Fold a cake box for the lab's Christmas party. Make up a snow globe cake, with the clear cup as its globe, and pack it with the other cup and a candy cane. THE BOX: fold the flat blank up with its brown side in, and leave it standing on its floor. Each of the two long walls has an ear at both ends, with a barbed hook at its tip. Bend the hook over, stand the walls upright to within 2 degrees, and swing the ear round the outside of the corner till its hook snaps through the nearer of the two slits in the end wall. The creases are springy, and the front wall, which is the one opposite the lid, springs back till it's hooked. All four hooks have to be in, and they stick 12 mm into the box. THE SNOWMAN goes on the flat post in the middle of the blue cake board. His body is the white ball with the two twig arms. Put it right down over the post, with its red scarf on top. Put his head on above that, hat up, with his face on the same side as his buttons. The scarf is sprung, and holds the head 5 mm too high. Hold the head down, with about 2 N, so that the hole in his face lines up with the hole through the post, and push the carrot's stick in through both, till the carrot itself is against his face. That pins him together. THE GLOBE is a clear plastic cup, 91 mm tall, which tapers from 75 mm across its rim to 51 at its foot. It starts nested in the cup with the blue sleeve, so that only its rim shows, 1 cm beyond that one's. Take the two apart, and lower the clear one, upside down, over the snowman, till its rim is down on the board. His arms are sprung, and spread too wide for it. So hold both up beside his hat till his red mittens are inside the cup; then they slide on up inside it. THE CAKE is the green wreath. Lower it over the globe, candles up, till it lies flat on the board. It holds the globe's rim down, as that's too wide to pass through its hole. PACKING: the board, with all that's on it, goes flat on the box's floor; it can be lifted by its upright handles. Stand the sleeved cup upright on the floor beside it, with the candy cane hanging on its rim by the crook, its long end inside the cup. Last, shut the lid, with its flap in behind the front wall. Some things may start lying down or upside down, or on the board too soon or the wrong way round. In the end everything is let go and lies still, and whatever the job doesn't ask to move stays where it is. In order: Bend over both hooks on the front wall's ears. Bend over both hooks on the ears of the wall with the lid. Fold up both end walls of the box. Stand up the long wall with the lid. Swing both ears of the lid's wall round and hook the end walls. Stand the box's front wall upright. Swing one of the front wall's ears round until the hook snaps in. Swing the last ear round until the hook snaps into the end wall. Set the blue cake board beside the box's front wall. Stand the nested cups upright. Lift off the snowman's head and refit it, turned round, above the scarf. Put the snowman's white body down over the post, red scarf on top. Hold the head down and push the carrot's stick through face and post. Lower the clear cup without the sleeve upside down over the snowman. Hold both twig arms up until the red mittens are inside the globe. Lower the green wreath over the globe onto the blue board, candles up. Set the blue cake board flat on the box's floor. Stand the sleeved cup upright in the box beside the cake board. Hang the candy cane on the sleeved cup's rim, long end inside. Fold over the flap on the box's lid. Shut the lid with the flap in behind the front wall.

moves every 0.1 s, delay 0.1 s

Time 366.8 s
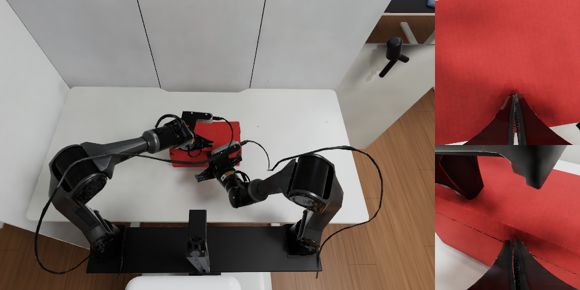C561 R497701352457548577588501548000 L483696360505593535599499487000

R484505496 L500505499
R490501497 L500505499
R495498499 L499506498
R496497500 L499506497
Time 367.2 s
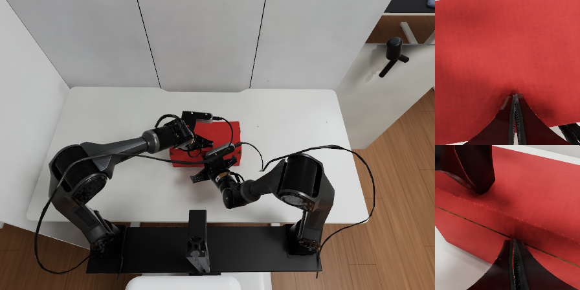C561 R494703352458548577588501548000 L483696360505593535599499487000

R496496501 L499506497
R496496503 L499506497
R496496505 L500506497
R496496506 L500505497
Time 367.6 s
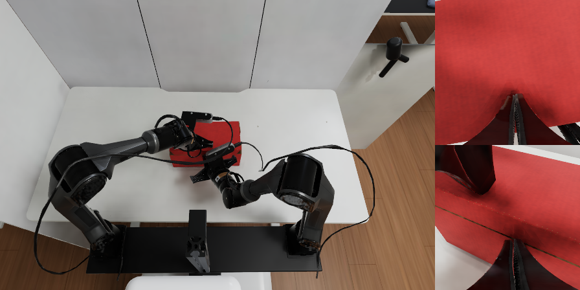C561 R494703352458548577588501548000 L482696360506593536599499487000

R497497505 L500505497
R497497503 L501506496
R497497502 L501506496
R497497502 L501506496
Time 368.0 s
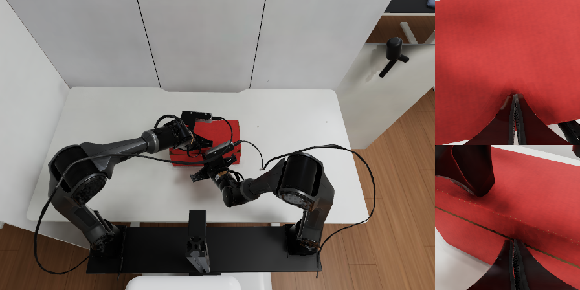C561 R494703353457548576587501549000 L482696360506593536599499487000

R497497502 L501506496
R497497502 L501506496
R498498501 L501506496
R498498501 L501506495
R498498501 L501506495
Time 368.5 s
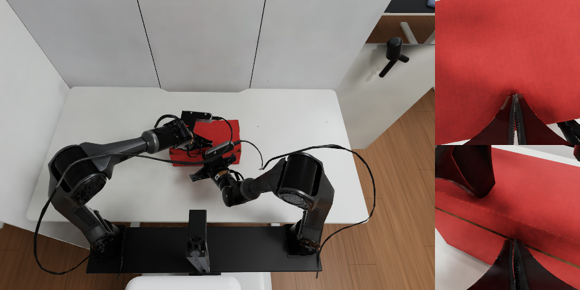C561 R493703353457548576587501549000 L482696360505593537599499487000

R499498501 L501506495
R499498501 L501506495
R498498501 L501506496
R499498501 L501506495
R499498501 L501506495
R499498501 L501506495
R499498501 L501506495
R499498501 L501506495
R499497501 L501506495
R499496502 L502506495
R499496503 L501506494
R499495503 L501506494
R499495503 L502506494
R499494503 L502506493
R499495501 L503504495
R499496500 L503502497
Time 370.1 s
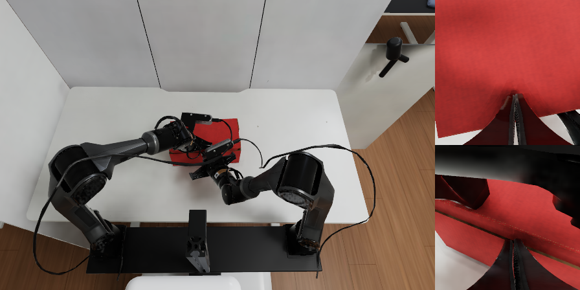C561 R493702354457548576587500549000 L482697359505593536599500486000

R499496499 L504503498
R500496499 L504505498
R499495499 L504507498
R500496499 L504508498
R500496499 L503507498
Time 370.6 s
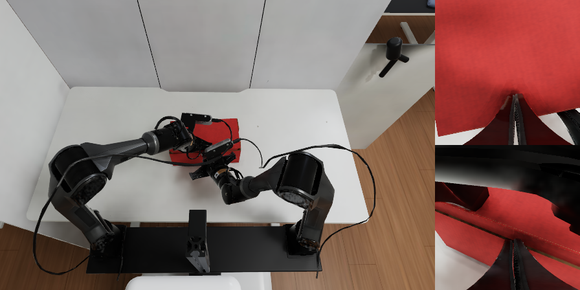C561 R493702354457548576587500549000 L482698359505593535599500487000

R499495499 L503506498
R499495499 L503505498
R499495500 L503504498
R500495500 L503504498
R500495500 L503504498
R499494499 L503504498
R499494500 L503504498
R500495500 L503504498
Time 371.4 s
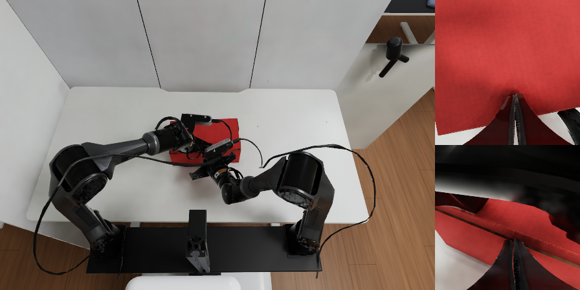C561 R493703354457549576587500549000 L482699359505594535599500487000

R500495499 L503503499
R499494499 L503501500
R499494499 L502500501
R499494499 L502500501
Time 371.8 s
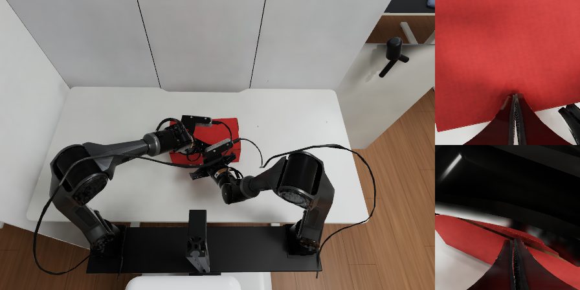C561 R493703354457549576587500549000 L482700358505594535599500487000

R499494499 L502499501
R499494499 L502499501
R499494499 L502500501
R499494499 L502499501
R499494499 L502499501
R499495500 L502499501
R500496500 L502499501
R500496500 L502499501
R500496500 L502499501
R500496500 L502499501
R500496500 L502499501
R500496500 L502499501
R500497500 L502499501
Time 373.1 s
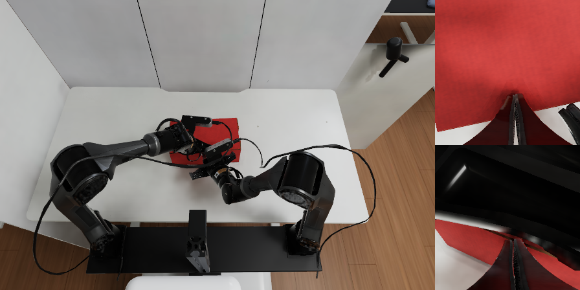C561 R493702354457548576587501549000 L482700358505594535599500487000

R500498500
R500503497
R499506496
R499507496 L501498501
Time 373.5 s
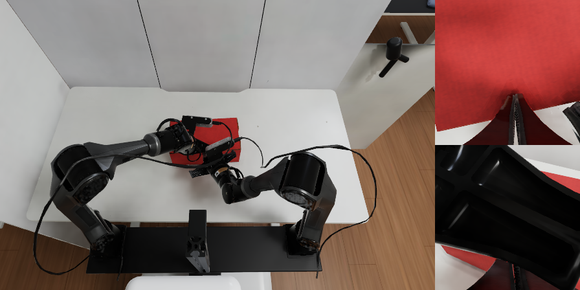C561 R493699355457545578588501548000 L482700358505594535599500487000

R499507496
R499507496
R506503487498498498500
R512499478498498498500
R524499470497500499514 L500499505
R532502465496501499505 L499499509
R546498490492507504505 L499502509
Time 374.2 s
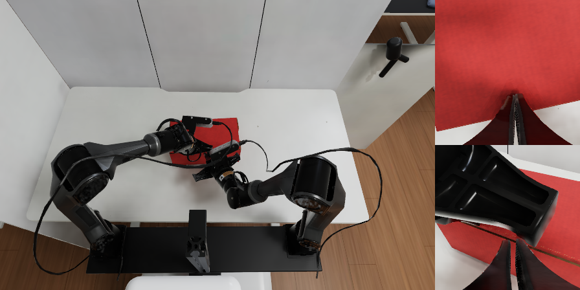C561 R499696349456544578588502548007 L482700358505594535599500486000

R556493516489513510500 L499505507
R563486532487516515512 L499506506
R564484532486514517510 L499507505
R562480522487511516516 L498506504
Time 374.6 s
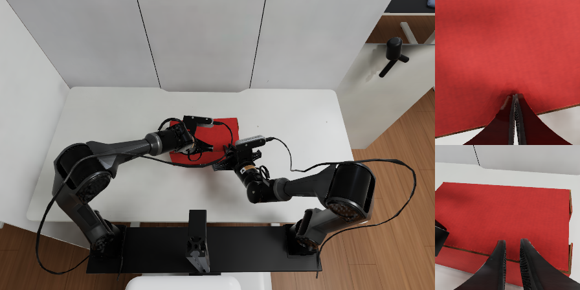C561 R519687359464542583593520531015 L483701359506594535599499485000

R561478513489509515511 L497506503
R557480499489506509519 L496506502
R555484489488504504514 L495505502
R541492476486499498520 L495506502
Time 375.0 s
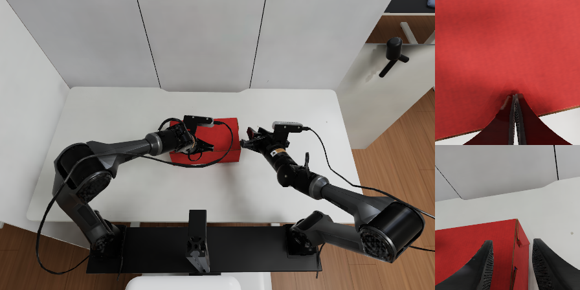C561 R540675363468541585592536517039 L483701359507593535599499485000

R529497469485495495514 L495506502
R519508460481492491515 L495494501
R514517454477490487508 L495483500
R523531448471494482500 L494473500
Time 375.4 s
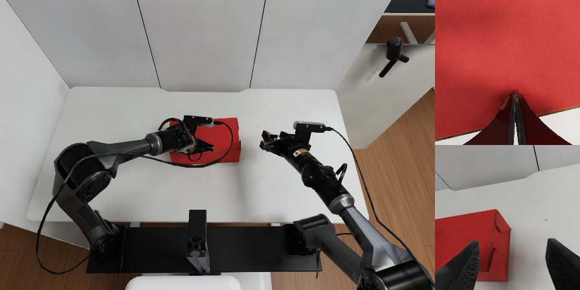C561 R550672354468554578593532517060 L483701359506594535599499485000

R534540444467499478500 L495462501
R549546441462506474500 L498465503
R559547440460511472500 L499475504502499498500
R544534457471510480500 L498484504
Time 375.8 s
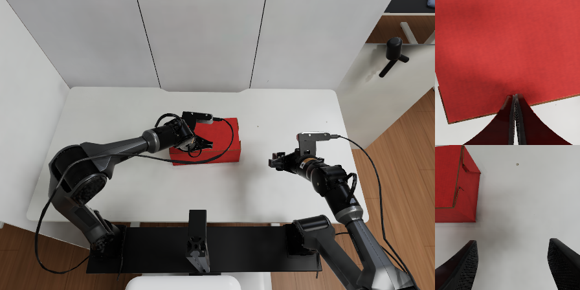C561 R562683338487583555599510508060 L482695358504594533599501486000

R525519474482506489500 L498487504
R510508487491503496500 L499487505
R503505491494501499500 L499487505502499498500
R503505492494501499500 L499487505502499498500
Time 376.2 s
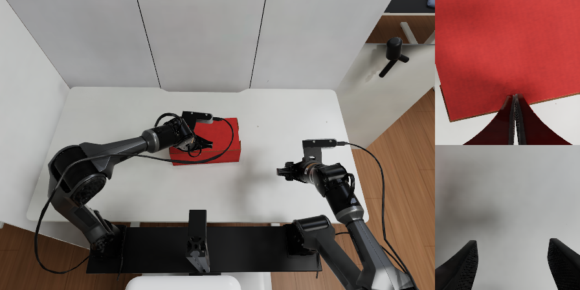C561 R568686334497588547600502502060 L482695358503594533599501486000

R502505492494501499500 L499487505
R502505492494500499500 L499487505502499498500
R501506491494500499500 L499487505502499498500
R501506491494500499500 L499487505502499498500
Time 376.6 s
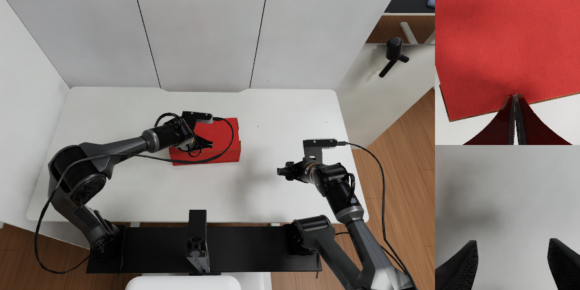C561 R568686334497588547600502502060 L482695358504595532599501486000

R501506491494500499500 L499487505502499498500
R501506491494500499500 L499487505502499498500
R501506491494500499500 L499489504
R501506491494500499500 L499492503
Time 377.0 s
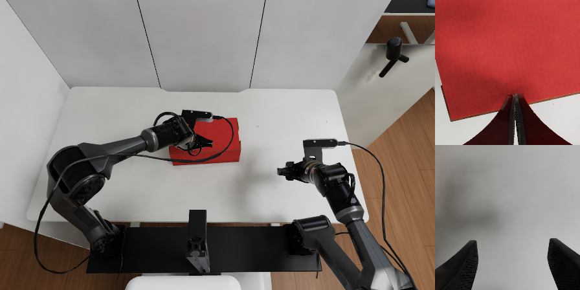C561 R568686334497588547600502502060 L482693359505594534599500487000

R501506491494500499500 L499496501
R501505493495500499500
R500503496497501500500
R500502498
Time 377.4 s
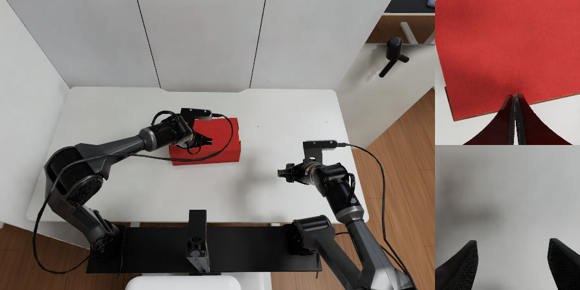C561 R569687332498590544600501502060 L482692359505594534599499487000

hold
hold
L473492499501499500515
L446485498501497500515
L426482492501496501525
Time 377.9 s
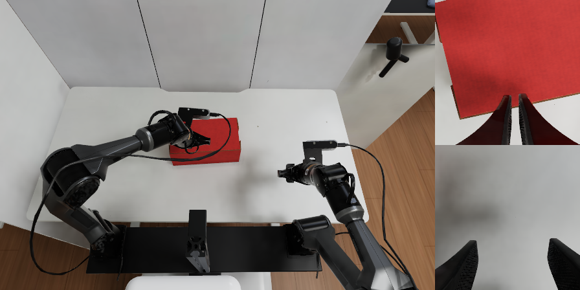C561 R569687332498590544600501502060 L475689359505594535599499489014

L421484486500496501517
L422489475500496501526
L424494468500496501519
L428501458501496501522
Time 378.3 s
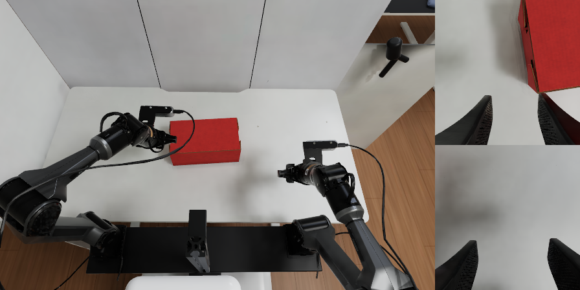C561 R569687332498590544600502501060 L449683353503593537600499495046

L432506452502496501514
L440515445503496501507
L446522441504496501500
L468518459503498501500
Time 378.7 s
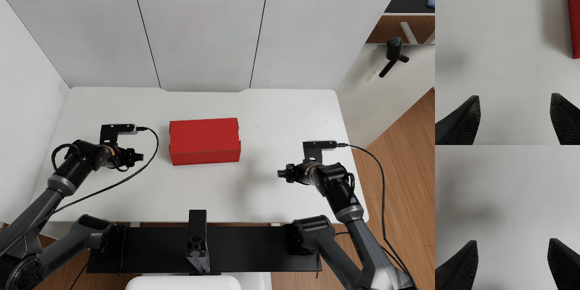C561 R569687332498590543600502501060 L427685335500591541600499502059

L487512479
L499504495
L500502499
L500503499
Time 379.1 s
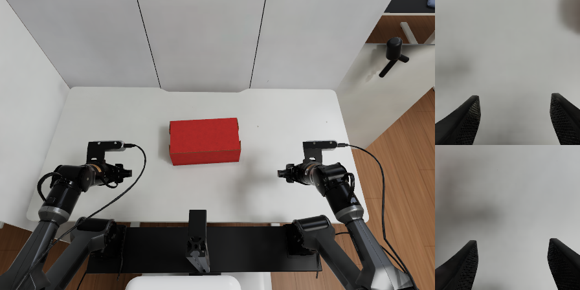C561 R569687332498590543600502501060 L424687330500590543600500501059

L500503499
L500503499
L500504500
L501504500
L501503500
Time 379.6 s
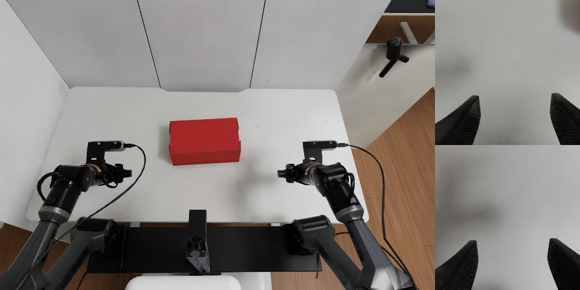C561 R569687332498590543600502501060 L423687330500590543600500501059

L501503499
L500503500
L500503500
L500503500
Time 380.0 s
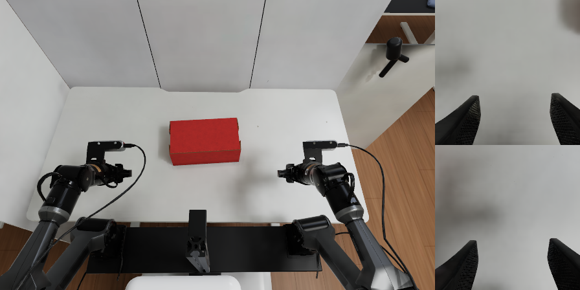C561 R569687332498590543600502501060 L423687330500590543600500501059

L501503499
L501503499
L501503500
L500503500
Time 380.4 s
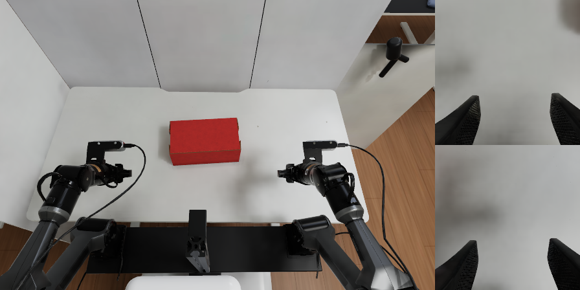C561 R569687332498590543600502501060 L423687330500590543600500501059

L500503499
L500503500
L501503500
L501503499
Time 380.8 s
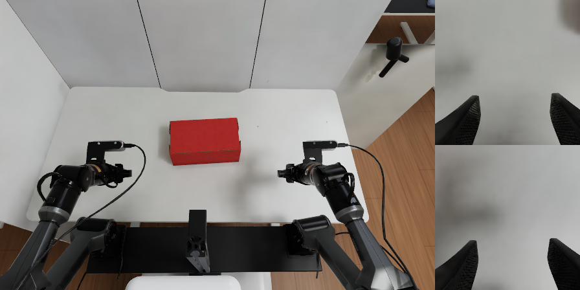C561 R569687332498590543600502501060 L423687330500590543600500501059

L501503499
done
